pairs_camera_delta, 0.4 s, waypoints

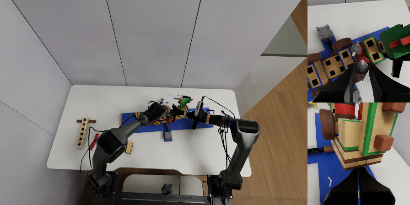R 199 75 1103, -83 -14 54, 31 -92 24, 0. L 111 45 1007, 42 4 91, 90 13 -42, 22. Camera 1089, 0 -48 -88

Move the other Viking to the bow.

R: position x=+0 y=+0 z=+0 | L: position x=+6 y=+5 z=+12 rotation rx=-0.1 ry=-0.1 rz=+0.3 grip=-14
